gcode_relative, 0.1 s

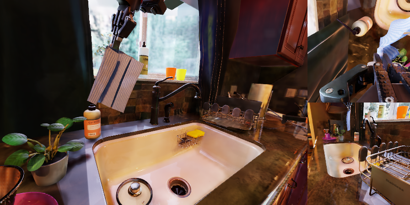R 557 486 379, 32 21 -92, -93 -12 -35, 9. Camera 119 609 281, 82 -54 -20, -54 -84 7

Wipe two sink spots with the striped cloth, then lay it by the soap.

G91 G1 X2.6 Y12.8 Z2.7 A1.0 B-1.9 C2.6 S0.6
